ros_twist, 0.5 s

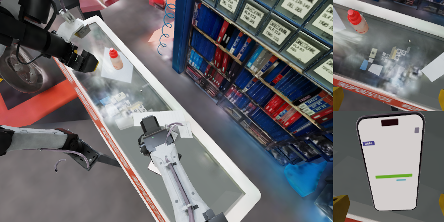R 182 -20 60, 0 0 -100, 13 -99 0, 94. L 274 349 309, 48 -2 -88, -1 -100 2, 94. Camera 120 -89 724, 33 22 -92, 56 -83 0

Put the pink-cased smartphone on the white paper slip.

right_twist: {linear: {x: 0.004, y: 0.007, z: -0.069}, angular: {x: 0.00, y: -0.01, z: 0.06}}
right_gripper: {position: 0.094}
left_twist: {linear: {x: 0.000, y: 0.000, z: 0.000}, angular: {x: 0.00, y: 0.00, z: 0.00}}
left_gripper: {position: 0.094}
